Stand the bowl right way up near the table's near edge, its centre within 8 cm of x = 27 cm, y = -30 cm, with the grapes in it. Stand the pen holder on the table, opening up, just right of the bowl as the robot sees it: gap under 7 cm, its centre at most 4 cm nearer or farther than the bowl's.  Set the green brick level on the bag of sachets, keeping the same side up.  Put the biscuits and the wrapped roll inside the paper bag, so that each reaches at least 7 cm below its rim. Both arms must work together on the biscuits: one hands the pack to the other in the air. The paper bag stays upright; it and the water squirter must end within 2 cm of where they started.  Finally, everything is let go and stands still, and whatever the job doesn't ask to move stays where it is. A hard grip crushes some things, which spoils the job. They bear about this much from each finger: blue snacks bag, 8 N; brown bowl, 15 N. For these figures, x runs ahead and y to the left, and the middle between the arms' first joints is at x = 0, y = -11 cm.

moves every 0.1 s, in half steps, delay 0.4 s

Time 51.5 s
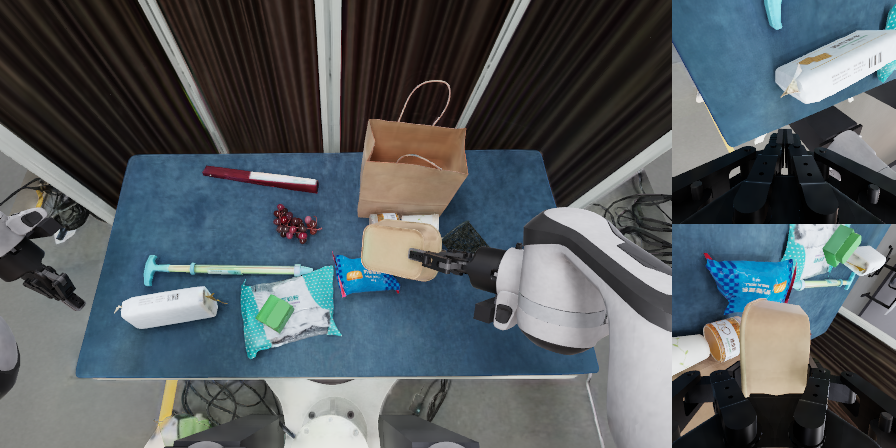C565 R544666312428556541431437464048e559550205 L372680291537582458588454489001e419561248

R517504480546462492500
R516504482546462492500
R516504485547462490500
R517502487547464490500
R518500489549464491500
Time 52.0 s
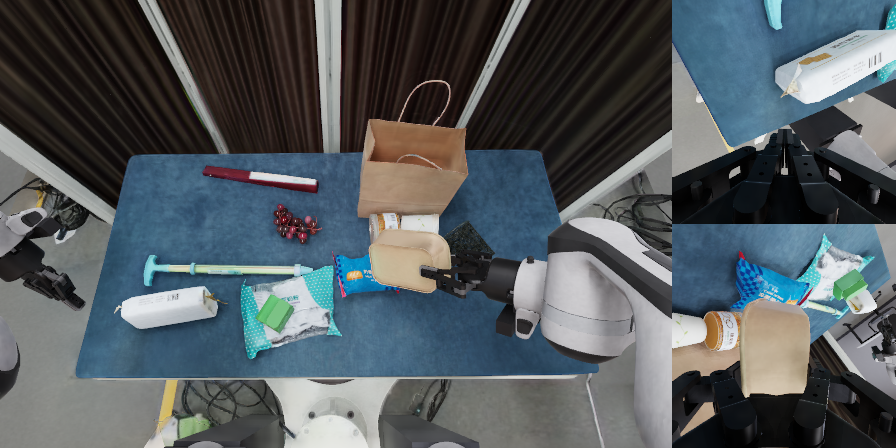C565 R548668307423553537438456435048e561550208 L372680291537582458588454489001e419561248

R519500491549464491500
R520500493548464493500
R520500493548464493500
R519500494549464494500
R519500494550464492500
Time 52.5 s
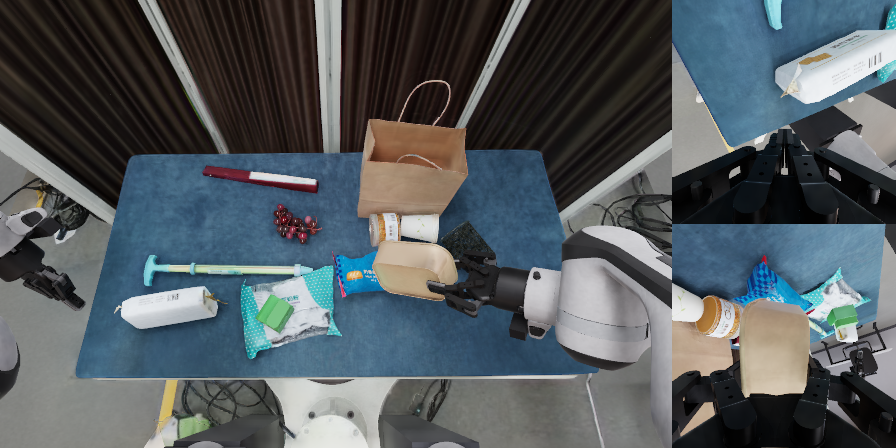C565 R551669303420550533452482414048e563550210 L372680291537582458588454489001e419561248

R519500494550464492500
R518500493549466494500
R516500495551466495500
R516500495551466495500
R516500495552466496500
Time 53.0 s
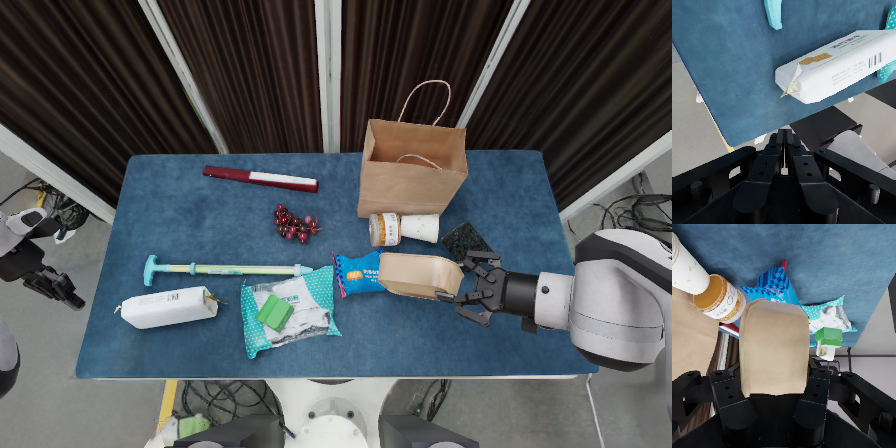C565 R554670300417548529472511405048e565550213 L372680291537582458588454489001e419561248

R518500496552466496500
R518498496552466496500
R518498496551466498500
R518498496551468498500
R518500496551468498500
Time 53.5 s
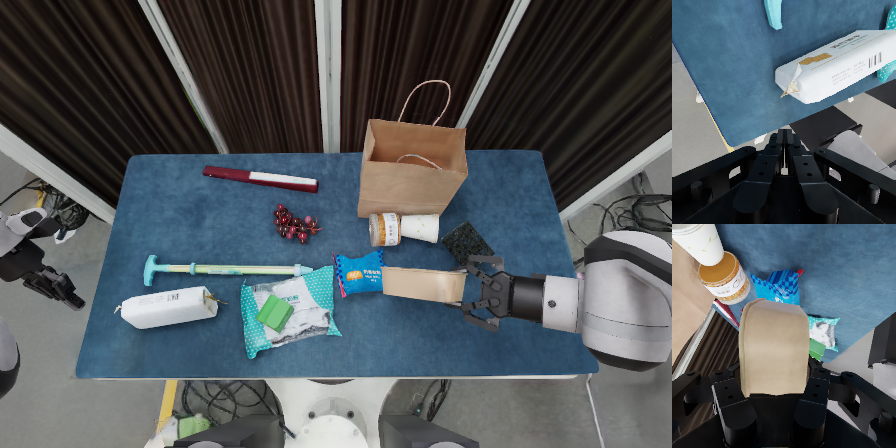C565 R557671297414545525495542410048e568551217 L372680291537582458588454489001e419561248

R518500493551468498500
R518500493553468499500
R516498495553468499500
R518498496554468500500
R518498496553468502500
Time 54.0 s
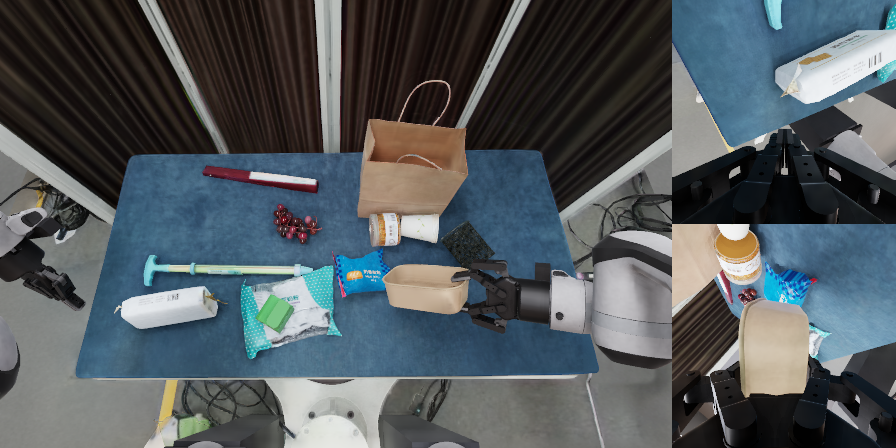C565 R559672295412542522513564425048e570551221 L372680291537582458588454489001e419561248

R518498496552468504500
R518500496554468505500
R518500496554468505500
R518504496552468506500
R518508493550470507500
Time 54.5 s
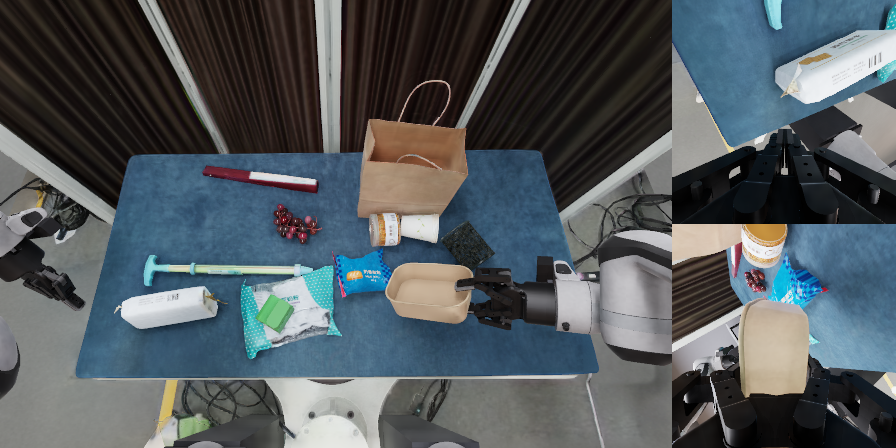C565 R561673293409539517527583451048e572553226 L372680291537582458588454489001e419561248

R516522492544474508500
R514534491537478507500
R512554487527484507500
R511570485520488507500
R509584484514492505500
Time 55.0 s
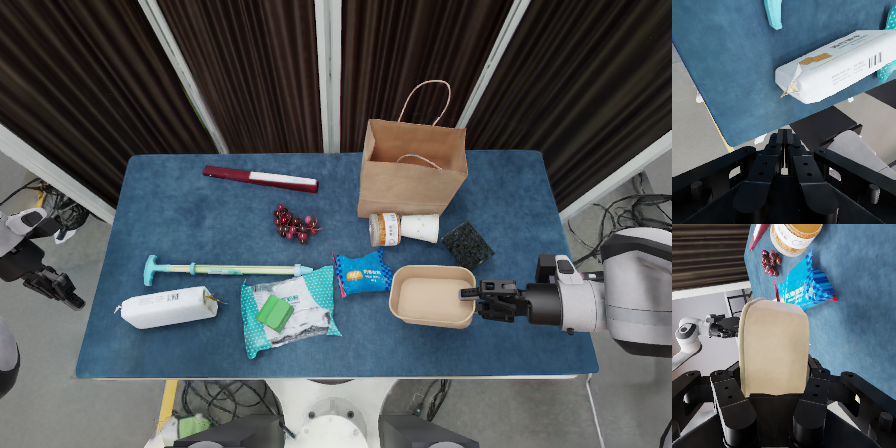C565 R563674291407535510533593483048e576555232 L372680291537582458588454489001e419561248

R509594484511494505500
R508572493508496503500
R508562503508498503500
R506556512508500503500
R507550518509502502500
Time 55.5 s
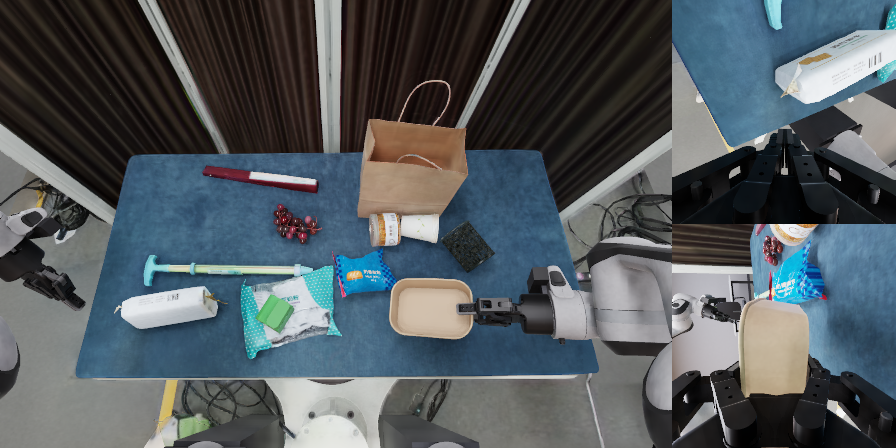C565 R563686286406532507532595494048e581560242 L372680291537582458588454489001e419561248

R506548519507502500500
R506538519507502500500
R505530521507504500500
R505520521507504500508
R505512521507504500508
